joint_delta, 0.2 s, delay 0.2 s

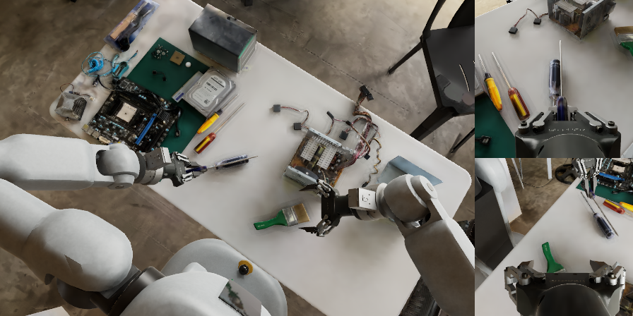R joints 7 47 -63 98 29 -10 -65, 334 -15 152, -34 54 -77, 85 53 0, 95. L joints 18 11 75 -129 -58 10 -4, 280 275 73, 46 -37 -81, -63 -78 -1, 18. Camera 139 45 1148, 21 15 -97, 58 -81 0

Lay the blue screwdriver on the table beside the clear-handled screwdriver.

R500500500500500500500499 L525437539504512474427482
